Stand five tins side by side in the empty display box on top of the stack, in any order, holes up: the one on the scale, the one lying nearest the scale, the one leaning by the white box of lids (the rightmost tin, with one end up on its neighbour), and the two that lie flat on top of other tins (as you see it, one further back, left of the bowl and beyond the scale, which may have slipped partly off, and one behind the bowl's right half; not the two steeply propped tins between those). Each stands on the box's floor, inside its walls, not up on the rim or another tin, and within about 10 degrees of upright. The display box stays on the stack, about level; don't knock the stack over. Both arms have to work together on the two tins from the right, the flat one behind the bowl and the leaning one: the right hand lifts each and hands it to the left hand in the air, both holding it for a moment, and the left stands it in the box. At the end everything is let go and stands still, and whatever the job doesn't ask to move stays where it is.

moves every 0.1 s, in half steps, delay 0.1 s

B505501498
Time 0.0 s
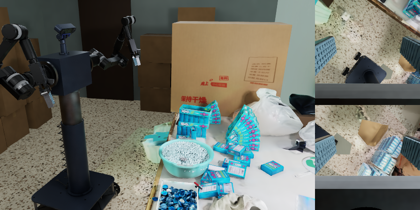C520 R378611537530595491531481407086 L461611769528595489531480407086 E500536

B510501498
B515501497
B518502497
B518502497
B518502497
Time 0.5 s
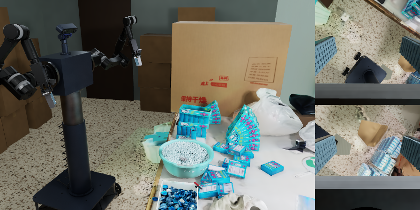C520 R381611536530595491531481407085 L465611767528595489530480407086 E500536

B518502497
B518503497
B519503496
B519503496
B519502496
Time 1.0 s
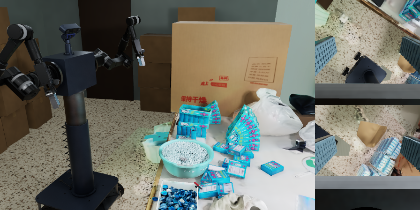C520 R386611534530595491530481406085 L472611764528595489530480407086 E500536

B519502496
B518502497
B518502497
B518503497
B518503497
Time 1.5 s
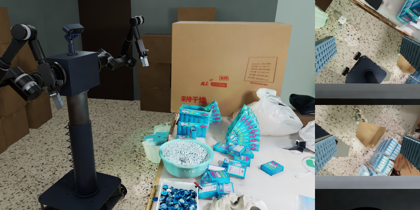C520 R391611532530595490529481406085 L478611762528595488529480406086 E500536

B519503496
B519502496
B519502496
B518502497
B518503497
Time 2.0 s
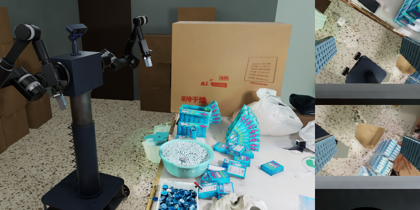C520 R396611530530595490528481406085 L485611759528595488528480406086 E500536

B518503497
B518503496
B519502496
B519502496
B519502496
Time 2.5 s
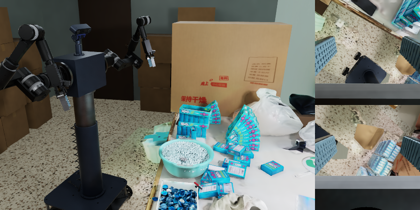C520 R400611528530595490528481406085 L491611756528595488527480406086 E500536

B518502497
B518503497
B518503497
B518503497
B519502496
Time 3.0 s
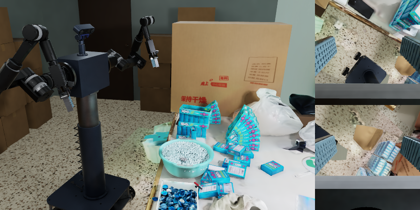C520 R405611526529595490527481405085 L498611753527595488527480406086 E500536

B519502496
B519502496
B518502497
B518502497
B518503497
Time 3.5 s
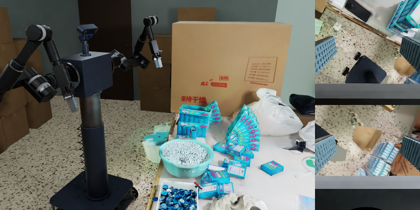C520 R410611524529595489526481405085 L504611750527595488526480405086 E500536

B518503496
B519503496
B519502497
B519502497
B518502497
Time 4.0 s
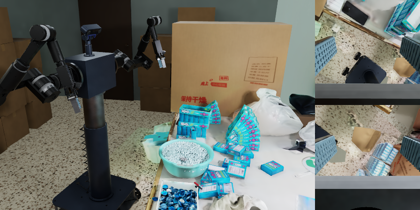C520 R415611521529595489525481405085 L511611747527595487525480405086 E500536

B518502496
B518502496
B518503496
B518503496
B518503497
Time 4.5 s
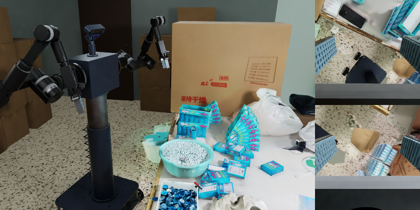C520 R419611519529595489524481405085 L517611744527595487524480405086 E500536

B519502497
B519502497
B519502496
B519502496
B518502497
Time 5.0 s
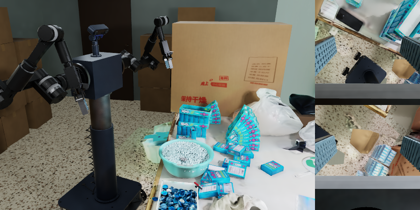C520 R424611517529595489524481405085 L524611741527595487524480405086 E500536

B518502496
B518503497
B518503497
B518503496
B519502496
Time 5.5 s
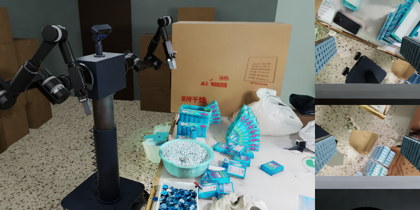C520 R428611515529595489523481404085 L530611738527595487523480405086 E500536

B519502497
B519502497
B518502497
B518502496
B518502496
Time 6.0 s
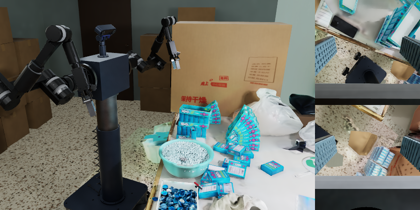C520 R433611512529595488522481404085 L537611735527595486522480404086 E500536

B518502496
B519502496
B519502497
B519502497
B518502497
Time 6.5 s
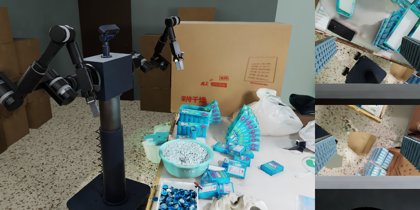C520 R437611510529595488521481404085 L543611732527595486521480404086 E500536

B518502496
B518502497
B518502496
B519502496
B519502496
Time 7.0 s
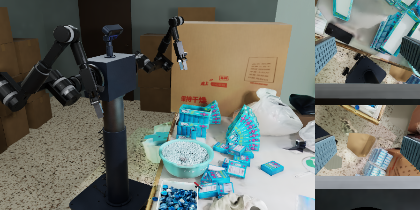C520 R442611508529595488520481404085 L550611728527595486520480404086 E500536

B519501497
B518501497
B518501497
B518501496
B518501496
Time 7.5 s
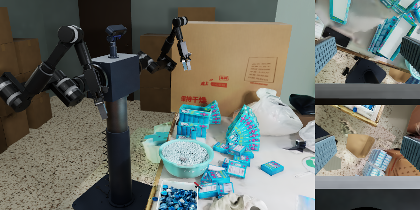C520 R447611505529595488520481404085 L556611725526595486520480404086 E500536

B519501497
B519501497
B519501497
B519501496
B518501496
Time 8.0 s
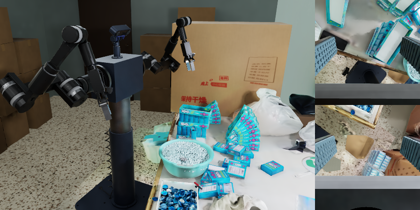C520 R451611503529595487519481404085 L562611722526595486519480404086 E500536

B518501496
B518501497
B518501497
B519501497
B519501496
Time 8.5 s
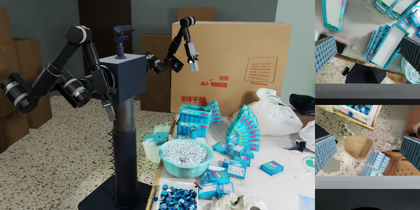C520 R455611500528595487518481403085 L569611718526595485518480404086 E500536

B519501496
B519501496
B518501496
B518501497
B518501497
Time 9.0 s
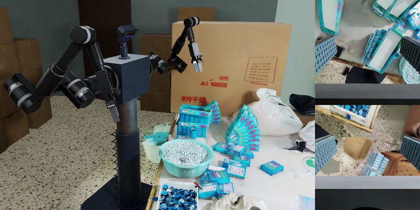C520 R460611498528595487517481403085 L575611715526595485517480403086 E500536

B519501497
B519500496
B519500496
B519500496
B518501497
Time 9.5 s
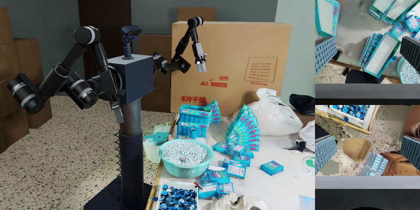C520 R464611495528595487516481403085 L581611711526595485516480403086 E500536

B518501497
B518501497
B519501497
B519501496
B519501496
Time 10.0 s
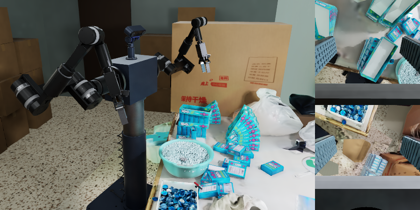C520 R469611492528595486516481403085 L587611708526595485516480403086 E500536

B519501496
B518501496
B518501497
B518501497
B519501497
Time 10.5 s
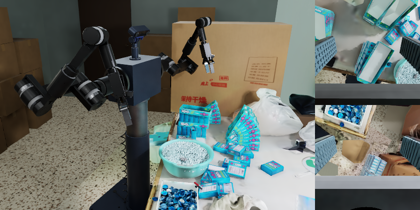C520 R473611490528595486515481403085 L593611704526595485515480403086 E500536

B519501497
B519501496
B519501496
B518501496
B518501496
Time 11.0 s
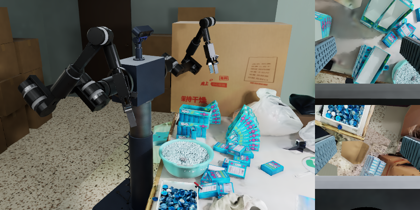C520 R478611487528595486514481403085 L600611700526595484514480403086 E500536

B518501497
B519501497
B519501497
B519500497
B519500496
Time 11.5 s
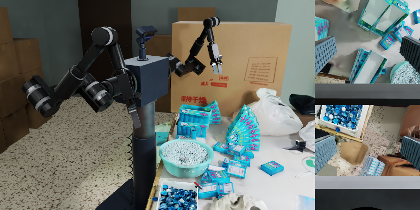C520 R482611484528595486513481403085 L606611696526595484513480403086 E500536

B519500496
B518501496
B513501497
B508500499
hold
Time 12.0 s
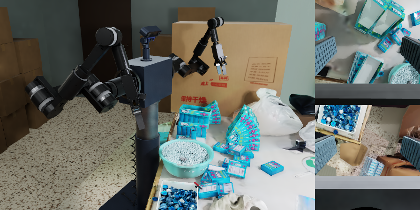C520 R486611482528595486513481403085 L611611693525595484512480403086 E500536

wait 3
R503500498
R516500495
R532502490499502503500
R547504485499504505500
R565510484499504505500
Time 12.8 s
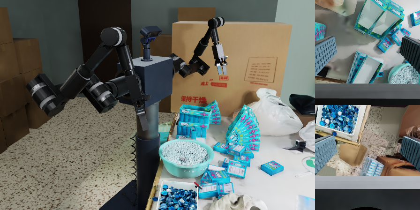C520 R492611479526595485511481402085 L611611692525595484512480403086 E500536

R579516484499504505500
R593526488500504507500
R609540494500502507500
R622554505498500508500
R630570517500500507500
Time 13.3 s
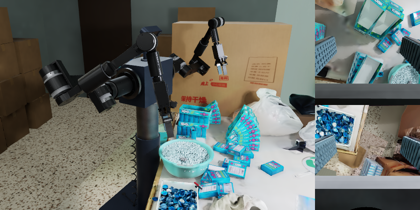C520 R518620477520597483508481402085 L611611692525595484512480403086 E500536

R634588531501500506500
R634604547504498507500
R631616565504496507500
R625630585506496506500
R614636602507494503500
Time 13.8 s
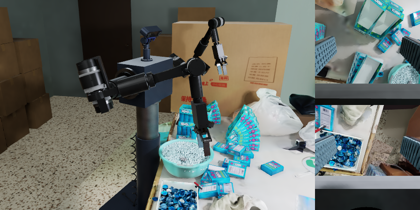C520 R554648490515598486510485402085 L611611692525595484512480403086 E500536

R599638615509494504500
R582638626509494504500
R566628631511494503500
R553616634511494503500
R539602629510496501500
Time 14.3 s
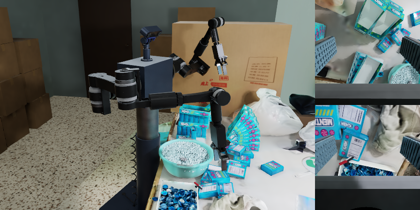C520 R576682522514599496514494401085 L611611692525595484512480403086 E500536

R525586618510496501500
R516568596508496502500
R509548569505498501500
R504526542
R500510516
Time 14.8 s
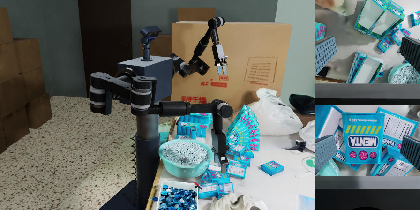C520 R580698544513599502516500401085 L611611693525595484513480403086 E500536

hold
hold
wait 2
R504518502
R509554506502502499500
R507560508
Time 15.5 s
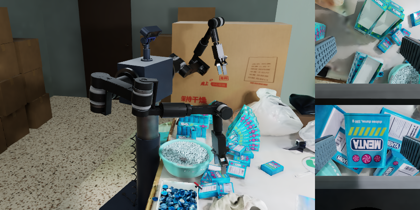C520 R581703545514599503515501401085 L611611693525595484512480403086 E500536

R500530504
R499508503
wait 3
R500498500
hold
R502498499
hold
hold
